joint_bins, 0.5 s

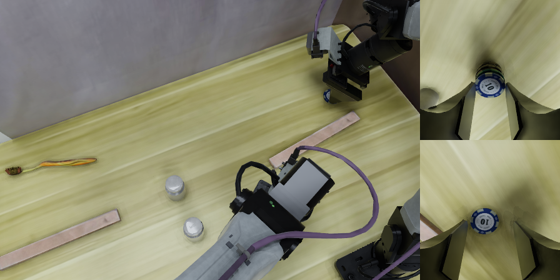R joints -24 111 73 -44 -29 -77, 359 -363 29, 30 39 -87, 82 -57 3, 60. L joints -68 100 63 -35 -5 -12, 132 -54 45, 19 -26 -95, -82 -57 -1, 39. Camera 56 80 702, 40 -18 -90, -41 -91 0

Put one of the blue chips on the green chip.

128 128 128 129 129 128 167 129 128 127 129 128 129 86
